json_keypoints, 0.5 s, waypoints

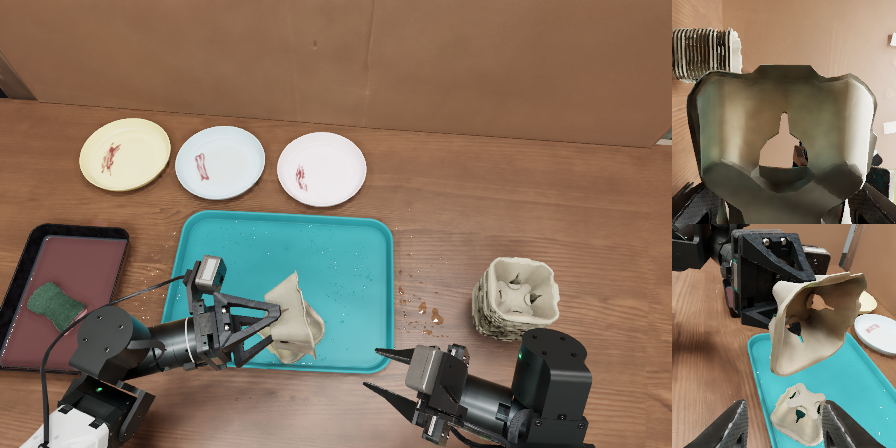R 170 -95 279, 32 90 -29, 95 -28 16, 37. L 226 37 253, 30 -95 2, -1 2 100, 61. Camera 51 -42 847, 47 2 -88, 7 -100 2
{"right": {"points": [132.0, -203.5, 313.5, 143.2, -87.1, 274.2, 197.0, -103.2, 283.0]}, "left": {"points": [189.3, 151.2, 250.5, 225.4, 37.8, 293.6, 226.1, 36.1, 212.7]}}

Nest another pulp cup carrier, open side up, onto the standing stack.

{"right": {"points": [135.2, -186.9, 309.0, 135.6, -66.7, 281.0, 191.8, -80.4, 282.7]}, "left": {"points": [189.5, 143.4, 254.2, 216.0, 28.1, 282.6, 215.6, 25.1, 242.5]}}
